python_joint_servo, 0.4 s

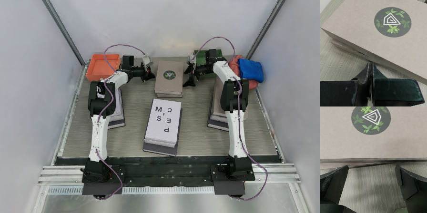R joints 5 151 133 -47 -61 -64, 554 -129 53, 13 89 -44, 99 -14 2, 92. L joints -12 142 109 -3 53 31, 573 70 59, 33 -88 -35, -94 -35 0, 0. Camera -112 24 853, 50 1 -87, -1 -100 -2
right.servo_j([0.080, 2.642, 2.317, -0.826, -1.062, -1.124])
right.gripper.move(0.092)
left.servo_j([-0.202, 2.486, 1.905, -0.061, 0.918, 0.547])
left.gripper.move(0.000)

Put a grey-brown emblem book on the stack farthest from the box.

right.servo_j([0.095, 2.645, 2.335, -0.835, -1.117, -1.114])
right.gripper.move(0.093)
left.servo_j([-0.239, 2.486, 1.907, -0.055, 0.887, 0.525])
